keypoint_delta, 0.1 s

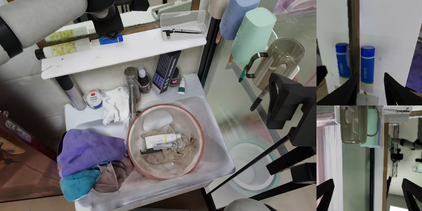R 205 256 179, 2 37 93, -100 2 2, 90. L -135 444 482, -1 95 30, 32 29 -90, 34. Camera 954, -1 88 48, 100 1 0

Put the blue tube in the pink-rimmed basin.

R500500500495500500504500500 L499507502506504485495494517
